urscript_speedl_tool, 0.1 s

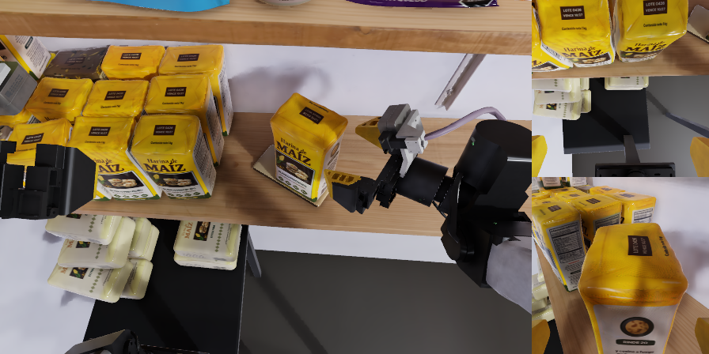R 104 388 263, -80 18 58, 59 1 81, 94. L -255 264 161, 7 88 46, 99 -1 -12, 94. Camera 569, -5 87 50, 100 6 0

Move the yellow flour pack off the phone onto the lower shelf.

speedl(in_tool([-0.010, -0.011, 0.095, 0.05, -0.03, 0.03]), a=5) # right
rq_move(0) # right
speedl(in_tool([0.000, 0.000, 0.000, 0.00, 0.00, 0.00]), a=5) # left
rq_move(0) # left
